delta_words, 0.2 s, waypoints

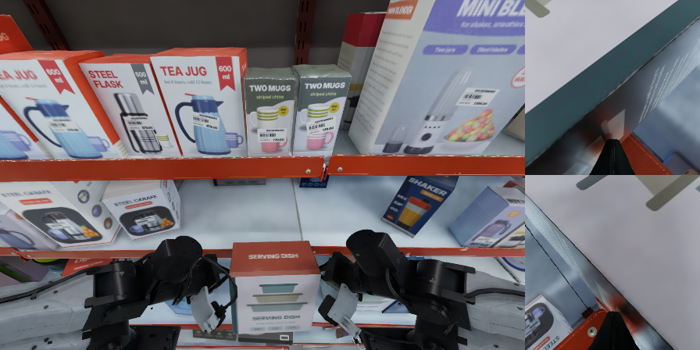R 143 511 220, -54 74 41, -74 -65 20, 0. L -96 512 218, 58 70 42, -69 69 -20, 0. Camera 883, 0 64 77, 100 1 0

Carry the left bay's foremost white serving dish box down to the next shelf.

R left 52 down 17 near 12 ccw 13 tipleft 1 L right 49 down 13 near 8 tipaway 1 cw 12
